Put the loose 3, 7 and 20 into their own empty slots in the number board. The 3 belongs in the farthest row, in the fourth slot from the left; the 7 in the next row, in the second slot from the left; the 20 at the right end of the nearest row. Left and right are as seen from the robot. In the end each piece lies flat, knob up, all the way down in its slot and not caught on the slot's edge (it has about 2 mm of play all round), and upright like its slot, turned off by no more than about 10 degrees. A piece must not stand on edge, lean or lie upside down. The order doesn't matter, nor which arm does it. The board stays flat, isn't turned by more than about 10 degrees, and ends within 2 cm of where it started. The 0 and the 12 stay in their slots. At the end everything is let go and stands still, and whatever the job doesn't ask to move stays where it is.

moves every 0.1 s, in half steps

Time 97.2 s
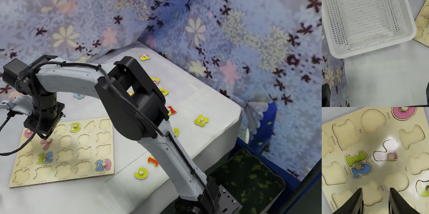C548 R417653364471596503519503598029 L386600289471588538579500561098

R500452496505500508500
R498450496506500509500
R497450498505500510500
R497456498505500510500
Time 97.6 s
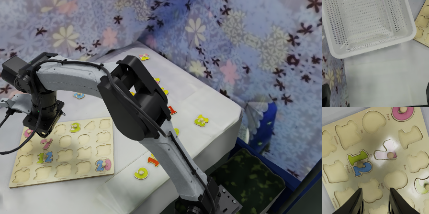C548 R417650364469595504519502598029 L386600289471588538579500561098

R498472499503500507500
R498490499
R498504499
R497506501
R497506501
R499506502
R499506502
R499506502
R499506502
R499506502
R499504502
R499504502
R499504502
R500506500
R500506500
R500506500
R500506500
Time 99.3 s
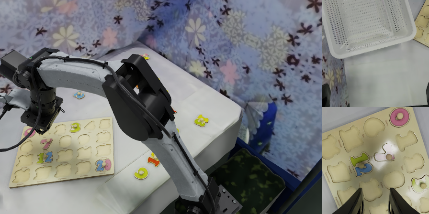C548 R417647364467594505519501598029 L386600289471588538579500561098

R500504500
hold
hold
hold
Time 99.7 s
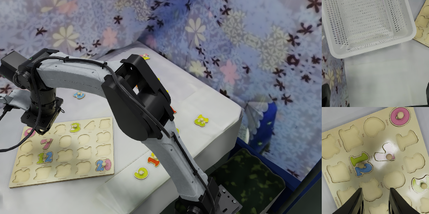C548 R417647364467594505519502598029 L386600289471588538579500561098

hold
